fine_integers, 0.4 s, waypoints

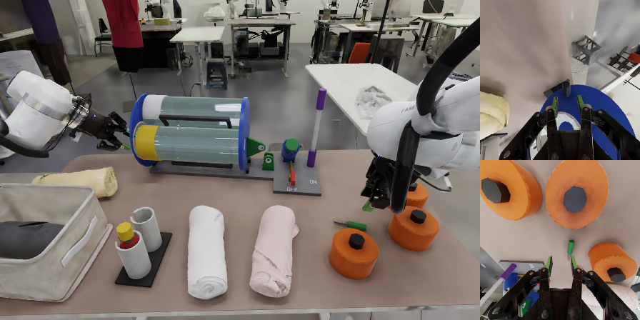R 415 -360 85, 15 13 -98, -97 22 -12, 45. L 715 354 98, 33 -58 -74, 88 -10 47, 45. Camera -94 -39 568, 82 1 -57, 0 -100 -2
41514,-35962,8546,-18499,22888,94,4547,71451,35362,9757,19167,14672,-1232,4523

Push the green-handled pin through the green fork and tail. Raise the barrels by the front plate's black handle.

38938,-36835,6319,-16776,23331,2588,4558,71618,35245,9515,19143,14656,-1221,4620
